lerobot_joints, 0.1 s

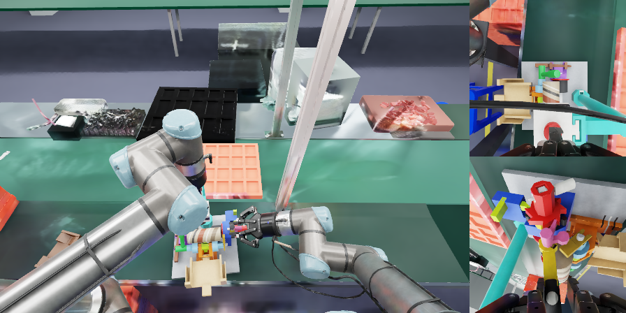R joints 86 -96 145 -141 -28 254, 347 38 167, 9 88 -47, -95 -6 -30, 30. L joints 44 -108 104 -85 -90 -324, 341 142 330, 0 0 -100, 99 14 0, 1. Camera -59 10 974, 68 4 -73, 5 -100 0
{"right_j1.pos": 85.8, "right_j2.pos": -96.4, "right_j3.pos": 144.7, "right_j4.pos": -141.1, "right_j5.pos": -28.2, "right_j6.pos": 253.7, "right_grip.pos": 34, "left_j1.pos": 44.3, "left_j2.pos": -108.5, "left_j3.pos": 103.6, "left_j4.pos": -85.1, "left_j5.pos": -90.4, "left_j6.pos": -323.9, "left_grip.pos": 1}

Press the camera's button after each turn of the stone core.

{"right_j1.pos": 84.8, "right_j2.pos": -98.4, "right_j3.pos": 147.3, "right_j4.pos": -138.0, "right_j5.pos": -28.3, "right_j6.pos": 240.9, "right_grip.pos": 34, "left_j1.pos": 44.3, "left_j2.pos": -108.5, "left_j3.pos": 103.6, "left_j4.pos": -85.1, "left_j5.pos": -90.4, "left_j6.pos": -323.9, "left_grip.pos": 1}
